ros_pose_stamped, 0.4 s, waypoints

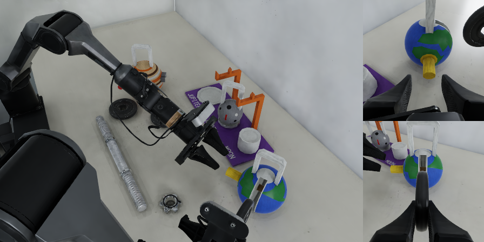R 330 -365 114, 76 42 -49, 48 -88 -1, 15. L 407 -183 79, 44 -77 -46, -87 -49 -1, 43. Camera 126 -558 669, 31 64 -71, 89 -45 -1
right_pose: {position: {x: 0.3304, y: -0.3649, z: 0.1138}, orientation: {x: -0.838, y: -0.213, z: -0.486, w: 0.128}}
right_gripper: {position: 0.0154}
left_pose: {position: {x: 0.4073, y: -0.1834, z: 0.0792}, orientation: {x: 0.737, y: -0.434, z: 0.450, w: 0.257}}
left_gripper: {position: 0.0428}

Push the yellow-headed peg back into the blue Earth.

right_pose: {position: {x: 0.3312, y: -0.3652, z: 0.1138}, orientation: {x: -0.839, y: -0.213, z: -0.485, w: 0.124}}
right_gripper: {position: 0.0000}
left_pose: {position: {x: 0.4053, y: -0.1869, z: 0.0860}, orientation: {x: 0.732, y: -0.437, z: 0.452, w: 0.263}}
left_gripper: {position: 0.0437}
